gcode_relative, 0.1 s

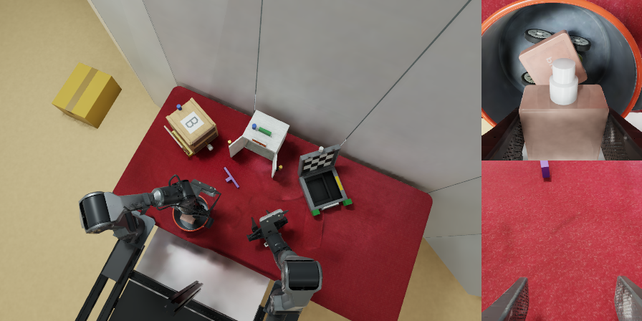R 239 -115 40, 49 58 -65, 77 -64 1, 57. L 139 132 112, -15 -1 -99, 2 -100 1, 49. Camera 99 -110 1290, 24 13 -96, 42 -91 -1

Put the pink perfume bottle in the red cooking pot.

T1 G91 G1 X0.0 Y0.0 Z0.0 A0.0 B0.0 C0.0 S56.2
T2 G91 G1 X0.0 Y0.0 Z0.0 A0.0 B0.0 C0.0 S38.1
